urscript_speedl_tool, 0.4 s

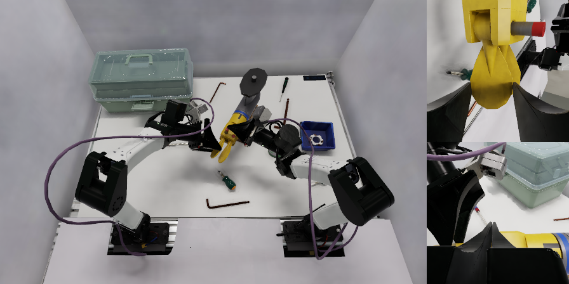R 44 723 478, -87 -13 48, 48 2 88, 0. L -14 790 433, 84 52 12, 53 -79 -30, 52. Camera 946, -2 87 50, 100 2 0

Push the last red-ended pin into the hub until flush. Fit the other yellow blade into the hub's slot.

speedl(in_tool([-0.019, 0.004, 0.006, 0.00, 0.07, -0.05]), a=5) # right
rq_move(255) # right
speedl(in_tool([0.000, 0.000, 0.000, 0.00, 0.00, 0.00]), a=5) # left
rq_move(223) # left
